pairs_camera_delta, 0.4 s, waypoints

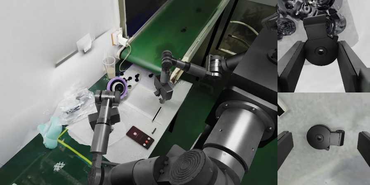R 149 40 1171, -1 64 77, -40 -71 58, 58. L -176 206 990, -1 63 78, 94 -25 21, 27. Camera 969, -1 -63 -77

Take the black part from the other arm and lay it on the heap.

R: position x=+3 y=+13 z=+17 rotation rx=+0.2 ry=+0.2 rz=-0.6 grip=-1 | L: position x=+0 y=+20 z=+24 rotation rx=-0.1 ry=+0.1 rz=+0.0 grip=-27
